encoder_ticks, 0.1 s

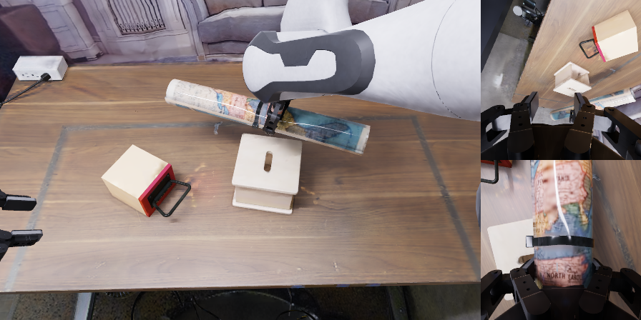R joints -7 17 21 -114 1 135 -101, 604 -85 197, 6 14 -99, 93 -38 0, 56. L joints 31 -46 9 -157 -38 99 -113, 300 295 354, 30 -64 -71, 91 42 0, 45. Camera 88 8 792, 57 -2 -82, -3 -100 0
1967,2245,2291,753,2064,3589,903,56,2396,1530,2154,258,1619,3174,766,45

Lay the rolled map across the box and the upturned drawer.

2013,2243,2340,755,2042,3563,854,17,2396,1530,2154,258,1619,3174,766,45
